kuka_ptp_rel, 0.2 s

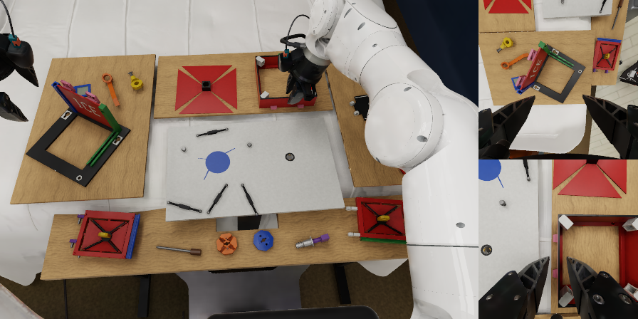R joints 12 -87 -71 -29 84 1 73, 595 -126 89, 0 26 -96, 100 2 1, 29. L joints -45 -56 82 -53 -59 -13 -80, 478 447 249, 0 0 -100, -100 -2 0, 83. Camera 89 34 735, 44 -2 -90, -4 -100 0

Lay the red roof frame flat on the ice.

R: PTP_REL {A1 -1.04, A2 -0.32, A3 0.02, A4 0.50, A5 0.02, A6 0.00, A7 -0.51}
R: GRIP(28.3)
